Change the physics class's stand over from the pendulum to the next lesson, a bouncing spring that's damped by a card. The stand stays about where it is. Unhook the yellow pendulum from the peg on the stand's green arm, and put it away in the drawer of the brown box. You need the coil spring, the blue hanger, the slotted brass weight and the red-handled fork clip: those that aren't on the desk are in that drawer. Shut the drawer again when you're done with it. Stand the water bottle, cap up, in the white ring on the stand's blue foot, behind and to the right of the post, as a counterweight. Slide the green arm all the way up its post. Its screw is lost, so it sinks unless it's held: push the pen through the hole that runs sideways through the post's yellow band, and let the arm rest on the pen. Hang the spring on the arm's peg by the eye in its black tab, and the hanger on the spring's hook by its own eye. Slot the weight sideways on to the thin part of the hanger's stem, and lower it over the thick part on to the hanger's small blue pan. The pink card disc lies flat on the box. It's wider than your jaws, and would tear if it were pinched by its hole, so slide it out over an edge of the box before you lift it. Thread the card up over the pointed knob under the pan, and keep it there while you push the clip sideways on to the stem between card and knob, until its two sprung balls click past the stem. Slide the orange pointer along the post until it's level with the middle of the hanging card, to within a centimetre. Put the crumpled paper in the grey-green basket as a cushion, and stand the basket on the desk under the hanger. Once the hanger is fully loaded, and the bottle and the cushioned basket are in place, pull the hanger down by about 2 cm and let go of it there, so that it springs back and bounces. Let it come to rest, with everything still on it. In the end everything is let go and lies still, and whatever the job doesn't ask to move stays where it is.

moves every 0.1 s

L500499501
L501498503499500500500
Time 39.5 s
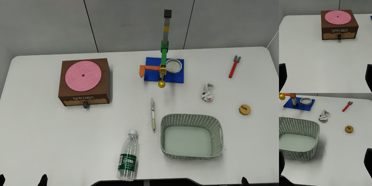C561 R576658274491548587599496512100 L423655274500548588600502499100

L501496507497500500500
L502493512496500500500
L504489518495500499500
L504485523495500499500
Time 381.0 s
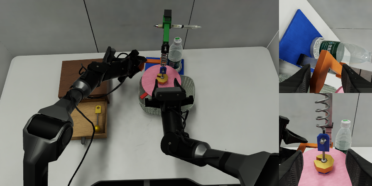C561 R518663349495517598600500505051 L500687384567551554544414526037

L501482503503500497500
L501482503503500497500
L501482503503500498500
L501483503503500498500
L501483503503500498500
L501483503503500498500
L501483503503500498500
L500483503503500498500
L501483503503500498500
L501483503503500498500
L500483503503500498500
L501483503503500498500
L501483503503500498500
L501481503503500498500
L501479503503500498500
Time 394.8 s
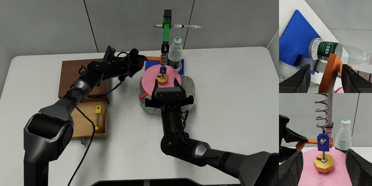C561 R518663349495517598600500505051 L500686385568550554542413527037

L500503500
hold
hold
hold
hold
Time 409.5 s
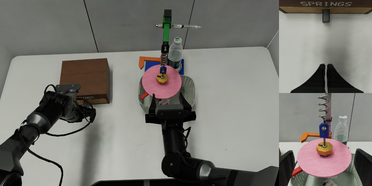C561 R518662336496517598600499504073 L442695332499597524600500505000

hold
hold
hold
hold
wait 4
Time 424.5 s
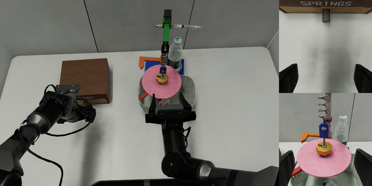C561 R518662336496517598600499504073 L442695332499597524600500505070

hold
hold
hold
hold
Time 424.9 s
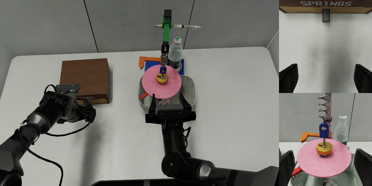C561 R518662336496517598600499504073 L442695332499597524600500505070

hold
hold
hold
hold
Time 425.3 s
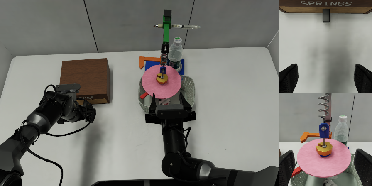C561 R518662336496517598600499504073 L442695332499597524600500505070

hold
hold
hold
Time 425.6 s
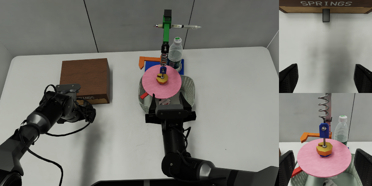C561 R518662336496517598600499504073 L442695332499597524600500505070

hold
hold
hold
hold
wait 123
done
